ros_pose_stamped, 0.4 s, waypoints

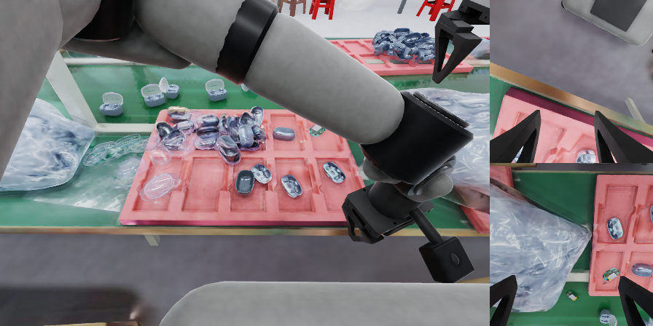R 409 -272 290, 0 -1 -100, 0 100 -1, 89. L 268 -142 86, 6 0 -100, -41 91 -3, 46. Base. Camera 64 60 455, 70 0 -72, 1 -100 0
right_pose: {position: {x: 0.4092, y: -0.2718, z: 0.2899}, orientation: {x: -0.001, y: 1.000, z: -0.003, w: 0.001}}
right_gripper: {position: 0.0893}
left_pose: {position: {x: 0.2679, y: -0.1420, z: 0.0864}, orientation: {x: -0.207, y: 0.978, z: -0.008, w: 0.029}}
left_gripper: {position: 0.0458}
base: {forward: 0.0000, left: 0.0000, turn_left: 0.000}

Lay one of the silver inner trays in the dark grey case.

right_pose: {position: {x: 0.4094, y: -0.2719, z: 0.2901}, orientation: {x: -0.001, y: 1.000, z: -0.003, w: 0.001}}
right_gripper: {position: 0.0891}
left_pose: {position: {x: 0.2679, y: -0.1420, z: 0.0863}, orientation: {x: -0.207, y: 0.978, z: -0.009, w: 0.029}}
left_gripper: {position: 0.0468}
base: {forward: 0.0194, left: -0.0021, turn_left: 0.000}
